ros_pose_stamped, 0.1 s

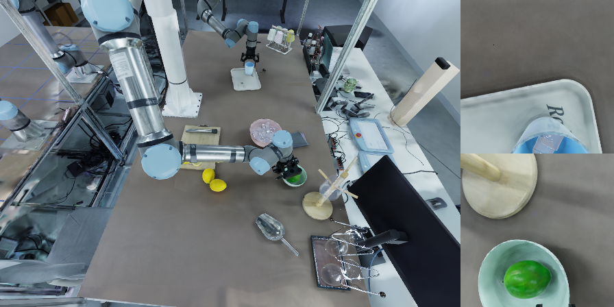R 678 -599 111, 28 10 -95, -90 -31 -30, 25. L 481 435 71, -1 0 -100, 100 -2 -1, 88. Camera 418 -1145 1008, -3 58 -81, 100 7 1
right_pose: {position: {x: 0.6776, y: -0.5992, z: 0.1106}, orientation: {x: -0.805, y: 0.574, z: -0.087, w: 0.123}}
right_gripper: {position: 0.0250}
left_pose: {position: {x: 0.4809, y: 0.4349, z: 0.0713}, orientation: {x: -0.713, y: -0.701, z: 0.003, w: 0.003}}
left_gripper: {position: 0.0879}

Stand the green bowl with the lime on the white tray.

right_pose: {position: {x: 0.6776, y: -0.5995, z: 0.1105}, orientation: {x: -0.805, y: 0.574, z: -0.087, w: 0.123}}
right_gripper: {position: 0.0256}
left_pose: {position: {x: 0.4812, y: 0.4357, z: 0.0933}, orientation: {x: -0.713, y: -0.701, z: 0.002, w: 0.003}}
left_gripper: {position: 0.0880}
